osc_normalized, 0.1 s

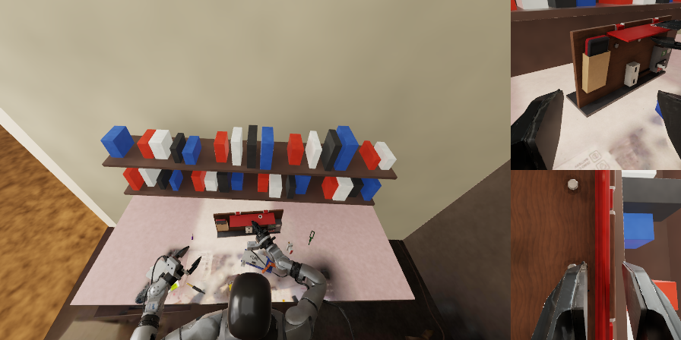R 394 18 169, 79 61 6, -7 -1 100, 25. L 235 264 180, 86 -52 -4, -52 -86 0, 69. Camera -69 12 1021, 70 1 -72, 4 -100 3

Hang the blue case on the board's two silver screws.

[0.000, 0.000, 0.000, 0.000, 0.000, 0.000, 0.35, 0.000, 0.000, 0.000, 0.000, 0.000, 0.000, -0.74]
